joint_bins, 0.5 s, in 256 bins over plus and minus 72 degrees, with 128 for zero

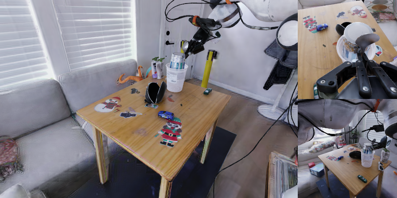R joints -29 31 -15 -70 54 80 69, 629 -243 181, 27 72 -64, 94 -35 0, 7. Camera 314 556 410, 48 -71 -51, -82 -57 1

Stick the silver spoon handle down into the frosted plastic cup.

128 128 128 129 128 128 128 95
